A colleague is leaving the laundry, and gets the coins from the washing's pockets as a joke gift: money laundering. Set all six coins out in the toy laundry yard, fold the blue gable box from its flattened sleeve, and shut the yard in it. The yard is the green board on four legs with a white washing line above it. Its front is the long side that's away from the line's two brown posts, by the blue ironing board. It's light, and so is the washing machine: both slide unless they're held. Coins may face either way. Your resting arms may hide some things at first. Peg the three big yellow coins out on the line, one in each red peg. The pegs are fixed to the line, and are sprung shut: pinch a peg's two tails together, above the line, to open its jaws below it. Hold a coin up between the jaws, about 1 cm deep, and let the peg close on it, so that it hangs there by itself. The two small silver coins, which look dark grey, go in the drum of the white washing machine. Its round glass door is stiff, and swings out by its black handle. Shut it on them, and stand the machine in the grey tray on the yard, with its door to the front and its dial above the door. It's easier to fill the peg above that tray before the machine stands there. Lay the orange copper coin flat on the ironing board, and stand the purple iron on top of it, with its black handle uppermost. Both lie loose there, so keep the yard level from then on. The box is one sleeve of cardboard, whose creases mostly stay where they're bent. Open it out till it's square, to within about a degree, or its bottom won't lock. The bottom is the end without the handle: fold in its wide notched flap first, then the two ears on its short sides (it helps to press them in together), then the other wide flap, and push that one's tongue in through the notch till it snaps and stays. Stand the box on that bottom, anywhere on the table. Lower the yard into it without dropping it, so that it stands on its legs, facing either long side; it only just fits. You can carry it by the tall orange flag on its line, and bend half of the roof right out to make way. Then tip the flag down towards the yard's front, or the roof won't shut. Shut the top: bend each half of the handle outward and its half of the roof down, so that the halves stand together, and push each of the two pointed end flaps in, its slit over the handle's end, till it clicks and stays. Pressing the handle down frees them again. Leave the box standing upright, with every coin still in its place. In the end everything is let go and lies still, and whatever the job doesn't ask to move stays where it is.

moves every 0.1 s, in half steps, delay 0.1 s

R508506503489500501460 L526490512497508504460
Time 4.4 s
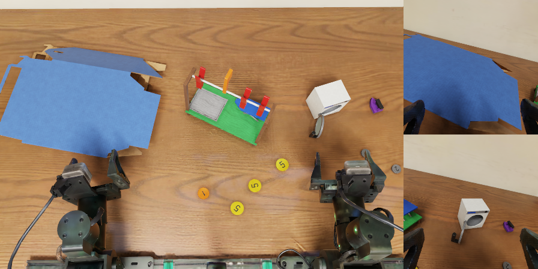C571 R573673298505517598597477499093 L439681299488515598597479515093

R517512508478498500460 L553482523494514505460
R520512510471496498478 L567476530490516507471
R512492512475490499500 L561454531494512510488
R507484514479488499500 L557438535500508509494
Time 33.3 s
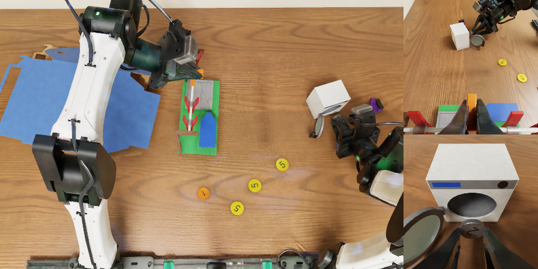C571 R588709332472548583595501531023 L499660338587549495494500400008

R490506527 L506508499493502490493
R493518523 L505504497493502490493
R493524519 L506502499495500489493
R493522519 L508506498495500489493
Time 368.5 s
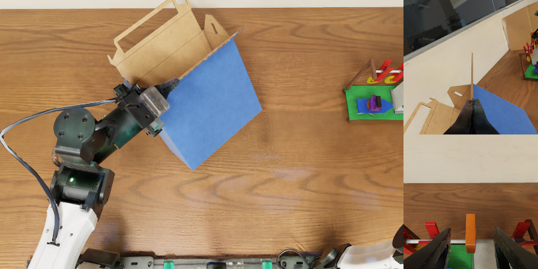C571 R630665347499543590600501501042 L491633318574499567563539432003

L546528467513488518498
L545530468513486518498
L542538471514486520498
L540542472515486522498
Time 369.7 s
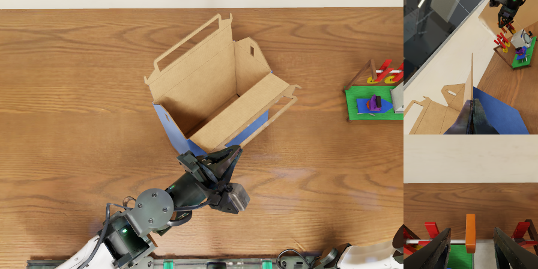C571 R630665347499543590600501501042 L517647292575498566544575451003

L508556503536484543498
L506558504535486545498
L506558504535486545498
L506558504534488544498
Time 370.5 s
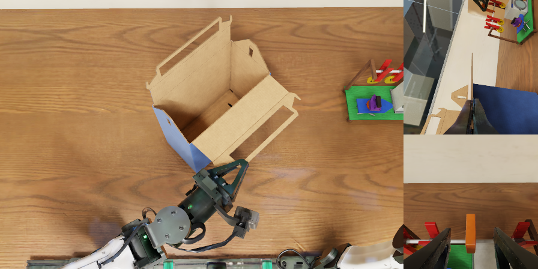C571 R630665347499543590600501501042 L521659289573498568517597484003

L499532507512492521498
L499532507511492519498
L501536506512492521498
L500536504512492521498
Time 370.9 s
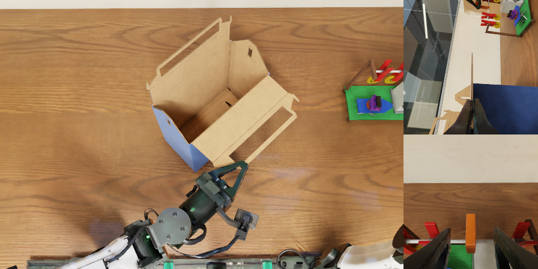C571 R630665347499543590600501501042 L521661289573499568509599493003

L500536504512492521498
L498528505508492516498
L499522507502492513498
L497518508499492507498
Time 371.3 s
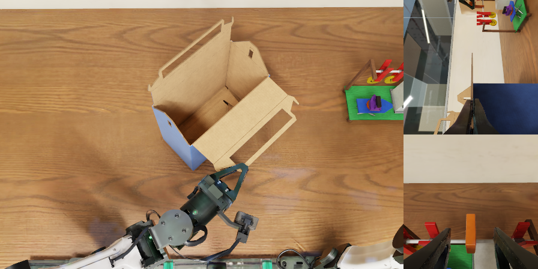C571 R630665347499543590600501501042 L521664289573499568502600500003

L499518507498492505498
L497518508498492505498
L497518508496492506498
L497518508496494506498
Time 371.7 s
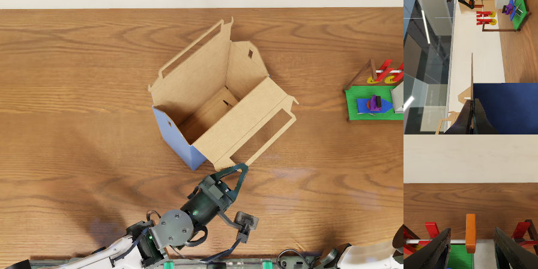C571 R630665347499543590600501501042 L521664289573499569501600500003

L497518508495494504498
L499516507495494504498
L500516504495494504498
L498516505495494504498
L499516507497494504498
L497516508497494504498
L499516507495494504498
L498518505495494504498
L498516505497494504498
L499516507495494504498
L499516507495494504498
L499516507495494504498
L499516507497494504498
L499516507497494504498
L498516505495494504498
L498516505495494504498
L499516507495494504498
L499516507495494504498
R500500500500500500460 L499516507497494504498
R500500500500500500460 L499516507497494504498
R500500500500500500483 L499516507495494504498
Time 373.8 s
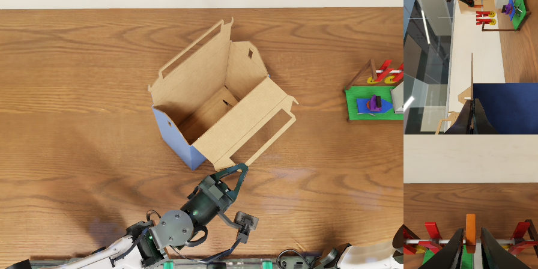C571 R630665347499543590600501501013 L521664289573499569501600501003

R503500501500500500493 L498516505495494504498
R503500501500500500493 L498516505495494504498
R503500501500500500493 L499516507495494504498
L499516507495494504498
L499514507497494504498
L499514507497494504498
L498516505495494504498
R501476502 L498516505495494504498
R501452502 L499514507497494504498
R500426500 L499514507497494504498
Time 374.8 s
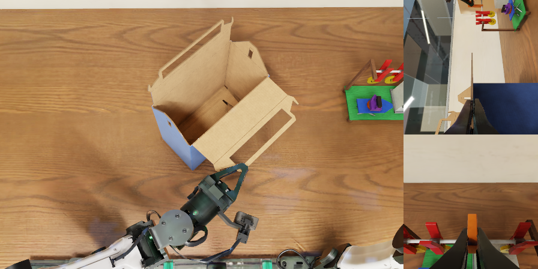C571 R629665347498545589600502501008 L521664289573499569501600501003

R501402502506502499493 L499516507495494504498
R496376497511500495493 L499516507495494504498
R492352493515500490493 L499514507497494504498
R483332484519498489493 L499514507497494504498
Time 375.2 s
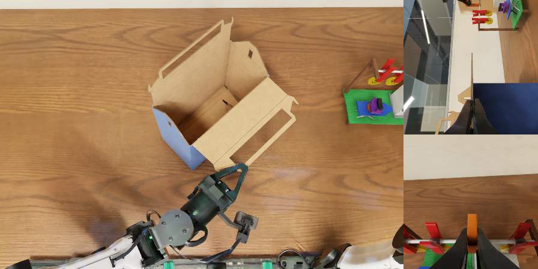C571 R629661346497550586600507500008 L521664289573499569501600501003

R485354487521498488493 L498516505495494504498
R480352481521496488493 L498516505495494504498
R475356474517496490493 L499514507497494504498
R467346467515496490493 L499514507497494504498
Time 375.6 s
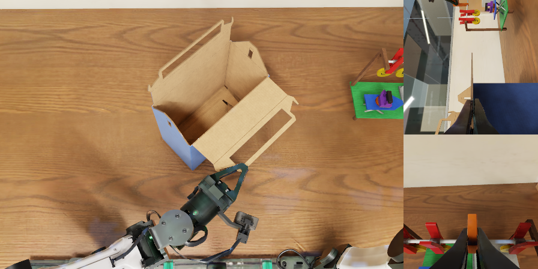C571 R626647343497550587600506500008 L521664289573499569501600501003

R474362477521494488493 L499516507495494504498
R470356474523494487493 L499516507495494504498
R462358467517492490493 L499514507497494504498
R448356460516490492493 L498514505497494504498
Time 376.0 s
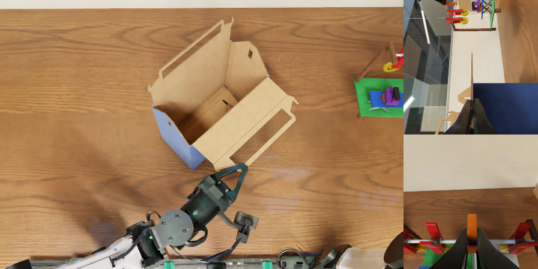C571 R623635339497550587600506500008 L521664289573499569501600501003

R439346460521488488493 L498516505495494504498
R427350457523484487493 L499516507495494504498
R418360453521482488493 L499514507497494504498
R407368453519480489493 L499514507497494504498
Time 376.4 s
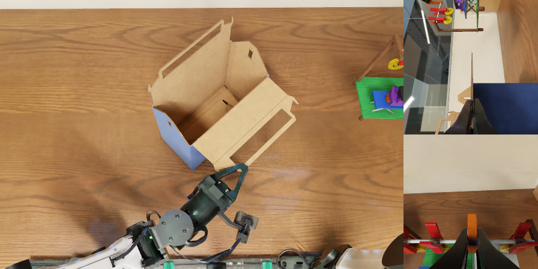C571 R617620333496550587600506501008 L521664289573499569500600501003

R399376455520478491493 L499516507495494504498
R399388459520476491493 L499516507495494504498
R402398460518476491493 L499514507497494504498
R417416469516478492493 L498514505497494504498
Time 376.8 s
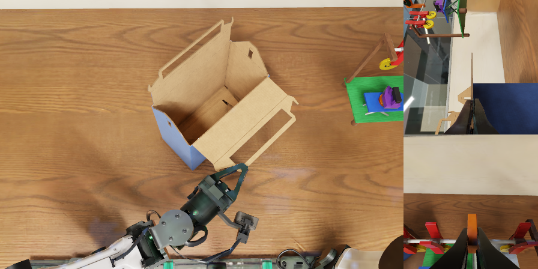C571 R604608327490549587600505508008 L521664289573499569500600501003

R416430476517476494493 L498516505495494504498
R409444481515474495493 L499516507495494504498
R415454480514476496493 L499514507497494504498
R407452477515476495493 L499514507497494504498
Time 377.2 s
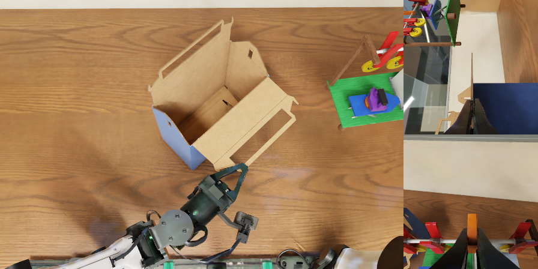C571 R593603325482548586598505518008 L521664289573499569500600501003

R402454476515474495493 L498514505495494504498
R412460478514478496493 L499516507495494504498
R418470481511480499493 L499514507497494504498
R418480486507480501493 L499514507497494504498
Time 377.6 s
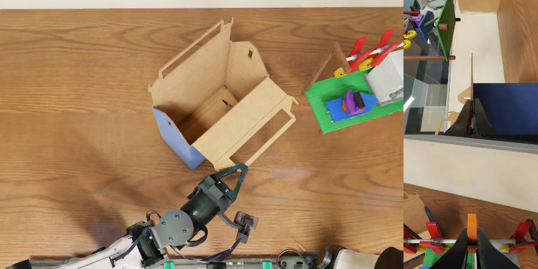C571 R578599323472545585595502531008 L521664289573499569500600501003

R430484489505482502493 L499516507495494504498
R430484487507482501493 L499516507495494504498
R423482483507482501493 L499514507497494504498
R433482481507484501493 L500514504497494504498
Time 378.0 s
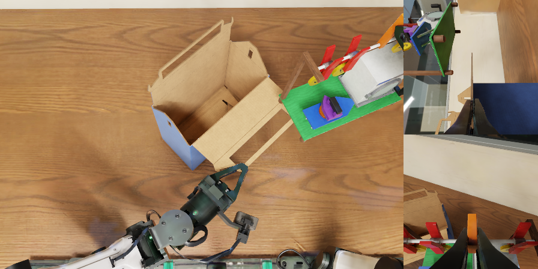C571 R566599323462546581591502542008 L521664289573499569500600501003

R432480477508484503493 L500516504497494504498
R428480474509484500493 L499516507497494504498
R441482479507486501493 L499516507495494504498
R441482475506486504493 L499516507495494504498
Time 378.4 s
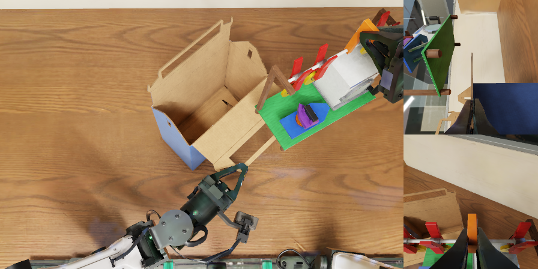C571 R554599320453545576586502552008 L521664289573499569501600501003

R435484471507484501493 L499516507495494504498
R446484475508486503493 L499514507495494504498
R448482474508486503493 L499516507495494504498
R450480475508488503493 L499514507497494504498
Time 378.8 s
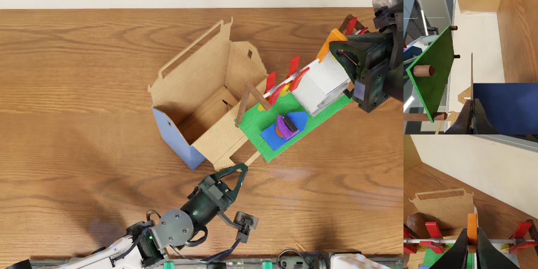C571 R544600317446546571580502560008 L521664289573499569500600501003

R446482475506486504493 L500514504497494504498
R465482481506492504493 L500514504495494504498
R473482484508496503493 L499516507495494504498
R475480485508496503493 L499514507497494504498
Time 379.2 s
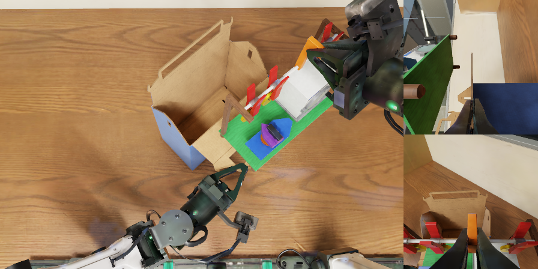C571 R536600314441546566575502566008 L521664289573499569500600501003

R474480483508494503493 L499514507497494504498
R480478485509496505493 L499514507495494504498
R482478486509496505493 L499514507495494504498
R482480486506496504493 L499514507497494504498
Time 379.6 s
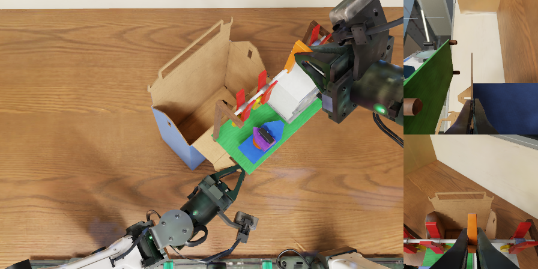C571 R532601313439546564573502568008 L521664289573499569500600501003

R482480486506496504493 L499514507497494504498
R482478486506496504493 L501514506495494504498
R488478488506498504493 L500514504495494504498
R494478492509498505493 L499514507497494504498
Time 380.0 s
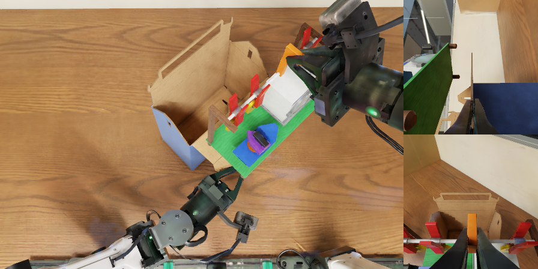C571 R529601312437546563571502570008 L521664289573499569500600501003

R497478495509500505493 L499514507497494504498
R497478495507500506493 L499514507497494504498
R499478494506500504493 L499514507495494504498
R498478492506500504493 L499516507495494504498
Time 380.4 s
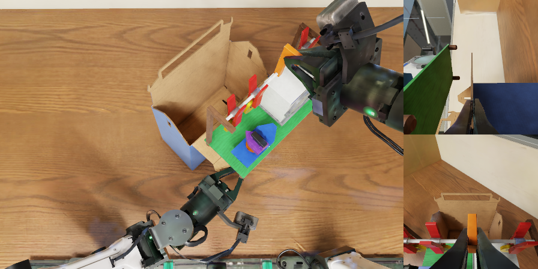C571 R528601312437546563571502570008 L521664289572499569500600501003

R498478492508500503493 L499514507497494504498
R499478494509500505493 L501514506497494504498
R499478494507500506493 L501514506497494504498
R498478492506500504493 L499514507495494504498
R500478491506500504493 L499514507495494504498
R498476492509500505493 L499514507497494504498
R498476492509500505493 L499514507497494504498
R500478491506500504493 L499514507497494504498
R500478491506500504493 L501514506497494504498
R498476492507500506493 L501514506495494504498
R498476492509500505493 L499516507495494504498
R500476491507500506493 L499514507497494504498
R500476491508500503493 L499514507497494504498
R500476491508500503493 L499514507495494504498
R498476492509500505493 L499514507495494504498
R498476492509498505493 L501514506497494504498
R498476492506498504493 L501514506497494504498
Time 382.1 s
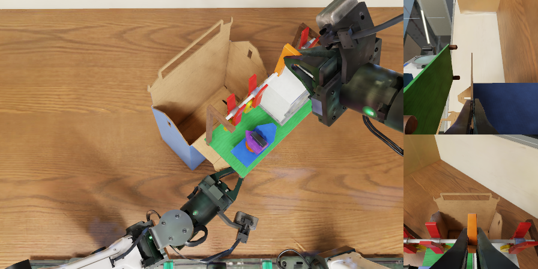C571 R528601312437546563572502570008 L521664289572499569500600501003

R498476492506498504493 L499514507497494504498
R498476492509498505493 L499514507495494504498
R498474492509498505493 L499514507495494504498
R498474492509498505493 L499514507497494504498
R486474504509498505493 L499514507497494504498
R476474516507500506493 L501514506497494504498
R466474527507500506493 L501514506497494504498
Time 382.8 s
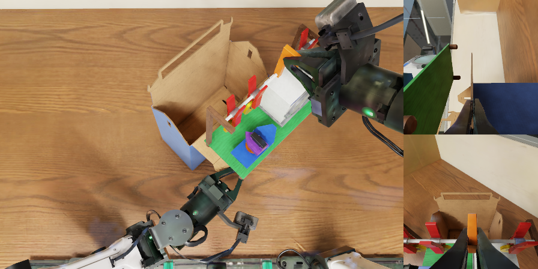C571 R528601312437547562571502570008 L521664289572499569500600501003

R464474537507502506493 L499514507495494504498
R467472538507504506493 L499514507495494504498
R468468535507504506493 L499514507497494504498
R466468536510504506493 L499514507497494504498
